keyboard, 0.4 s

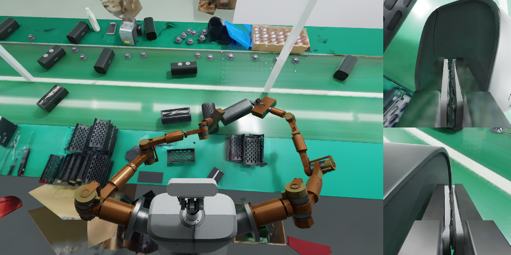R 398 1226 825, -65 41 64, 70 -1 71, 0. L 180 1240 704, 47 71 52, 49 -70 52, 1. Camera 1410, -1 89 46, 100 1 0

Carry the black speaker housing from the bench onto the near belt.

R> d12 f19 w8 q2 L> d15 f18 w3 q2
